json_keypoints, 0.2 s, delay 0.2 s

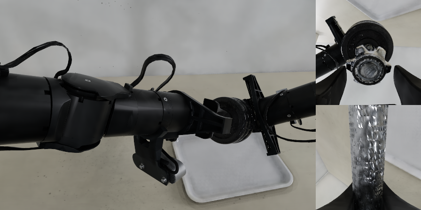R 340 -173 134, 31 67 -67, -83 -16 -54, 21. L 274 -88 227, 49 -70 -52, 65 69 -32, 61. Camera 7 -10 487, 75 0 -66, -2 -100 -2
{"right": {"points": [303.4, -254.2, 214.9, 357.1, -170.0, 145.3, 323.3, -176.6, 123.2]}, "left": {"points": [215.6, -3.3, 289.6, 300.6, -59.6, 214.3, 247.4, -115.6, 240.2]}}

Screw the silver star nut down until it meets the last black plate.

{"right": {"points": [305.0, -252.7, 223.6, 351.9, -168.3, 151.6, 335.4, -170.9, 140.6]}, "left": {"points": [215.5, -8.0, 290.0, 279.8, -106.9, 252.6, 264.4, -78.4, 200.7]}}
